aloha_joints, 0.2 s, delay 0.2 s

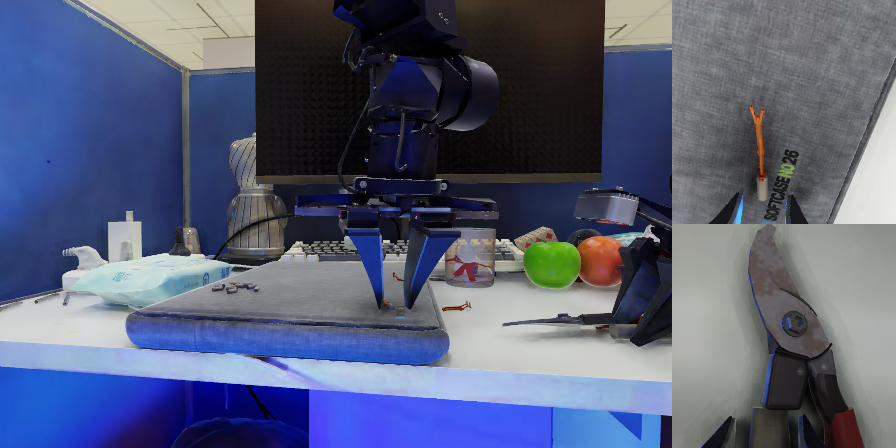R joints -12 114 73 -51 -37 -97, 356 -284 15, 8 59 -81, 99 -13 0, 27. L joints -52 140 128 -74 -9 -57, 330 -60 49, 13 3 -99, 12 -99 -2, 23. Camera -35 -12 121, 100 1 -3, 1 -100 0
[-0.906, 2.447, 2.235, -1.286, -0.153, -1.002, 0.26, -0.215, 1.997, 1.267, -0.885, -0.640, -1.698, 0.31]

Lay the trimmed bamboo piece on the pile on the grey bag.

[-0.907, 2.434, 2.255, -1.310, -0.165, -1.005, 0.27, -0.215, 1.997, 1.267, -0.885, -0.640, -1.698, 0.30]
